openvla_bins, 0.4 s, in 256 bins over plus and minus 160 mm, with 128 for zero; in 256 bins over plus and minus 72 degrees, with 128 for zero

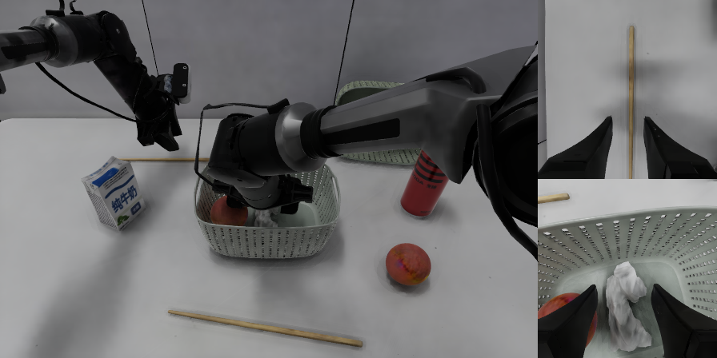R -1 35 544, 13 29 95, 98 10 -17, 57. L -185 -80 639, 26 57 78, 2 81 -59, 31. Camera 446, 2 -73 -68

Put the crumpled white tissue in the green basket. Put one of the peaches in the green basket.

134 112 98 121 119 122 149 128 128 128 129 128 128 77
